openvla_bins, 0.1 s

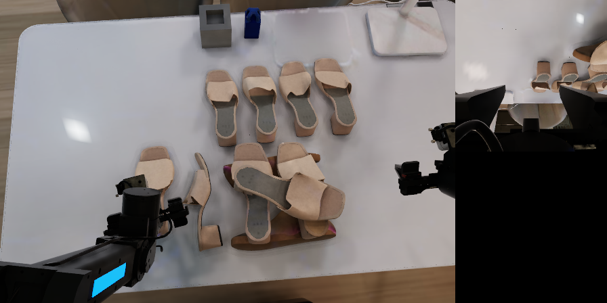R 379 30 621, -6 -22 97, -99 10 -4, 75. L -171 138 711, -10 -10 99, -97 25 -8, 82. Camera 804, 0 -32 -95

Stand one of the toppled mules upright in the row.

128 128 128 128 128 128 232 127 128 133 128 129 131 249
